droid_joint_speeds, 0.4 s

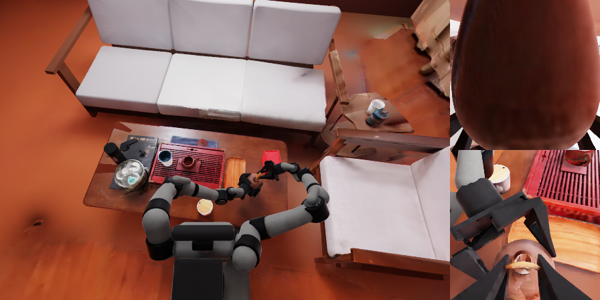R joints 48 129 28 -99 76 -43 -73, 374 -264 192, -12 84 -53, 99 14 0, 26. L joints -48 -3 -107 -75 -116 22 -40, 375 -251 125, 66 -67 -34, 71 70 0, 85. Camera -110 -49 1374, 47 -2 -88, 0 -100 2

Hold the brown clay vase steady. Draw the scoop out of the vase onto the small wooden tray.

[-0.27, -0.10, -0.16, -0.15, -0.04, 0.08, -0.02, 0.85, 0.00, 0.00, 0.00, 0.00, 0.00, 0.00, 0.00, 0.20]
